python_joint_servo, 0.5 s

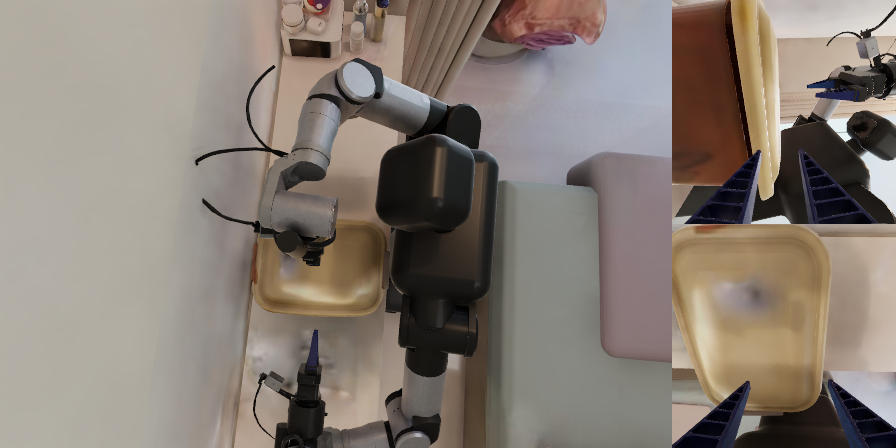R joints -129 -32 64 -81 -122 103 -6, 258 51 304, -1 0 -100, 7 -100 0, 80. L joints 2 54 19 -80 148 107 91, 240 280 206, 8 -99 6, 0 6 100, 39. Camera 200 178 1227, 2 -17 -98, -99 -13 0
right.servo_j([-2.252, -0.552, 1.120, -1.408, -2.135, 1.803, -0.108])
right.gripper.move(0.080)
left.servo_j([0.028, 0.946, 0.332, -1.392, 2.575, 1.871, 1.585])
left.gripper.move(0.039)

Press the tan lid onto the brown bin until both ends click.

finish()
